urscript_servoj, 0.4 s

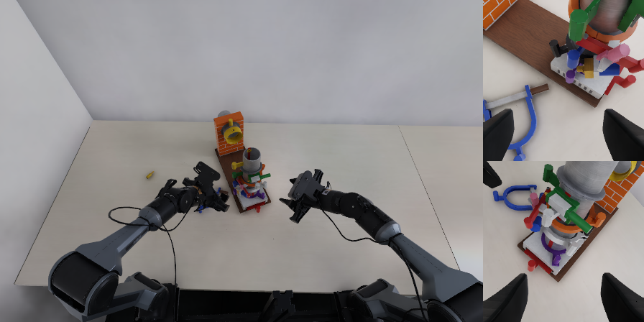R joints 18 69 -42 45 26 -74, 273 -89 210, 51 59 -63, 84 -49 23, 60. L joints -29 76 -41 -15 22 21, 293 135 156, 52 -35 -78, -56 -83 0, 71. Camera -117 41 929, 57 2 -82, 3 -100 0
servoj([0.3205, 1.2064, -0.7361, 0.7875, 0.4569, -1.2989]) # right
rq_move(100) # right
servoj([-0.5014, 1.3265, -0.7114, -0.2537, 0.3862, 0.3735]) # left
rq_move(71) # left

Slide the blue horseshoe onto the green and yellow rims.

servoj([0.4218, 1.1751, -0.6750, 0.4804, 0.2632, -1.2271]) # right
rq_move(99) # right
servoj([-0.4890, 1.2798, -0.4172, -0.2588, -0.0723, 0.2928]) # left
